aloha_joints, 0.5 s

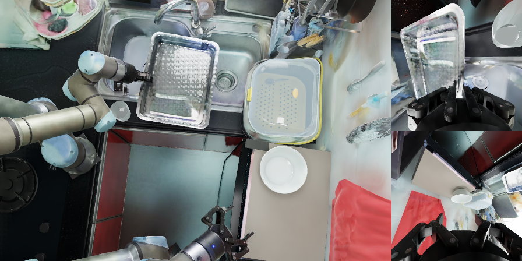R joints 64 -145 136 -136 -69 -15, 372 -233 597, 84 -1 -54, 0 100 -1, 87. L joints 89 -98 148 -169 -102 -52, 407 376 293, 47 -21 -86, -63 61 -49, 13. Camera 305 -102 1660, 10 15 -98, 82 -57 0
[1.547, -1.716, 2.579, -2.949, -1.772, -0.911, 0.15, 1.112, -2.524, 2.368, -2.380, -1.204, -0.260, 0.99]

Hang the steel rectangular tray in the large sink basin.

[2.024, -1.782, 2.416, -2.558, -1.965, -0.502, 0.00, 1.112, -2.524, 2.368, -2.380, -1.204, -0.260, 1.00]
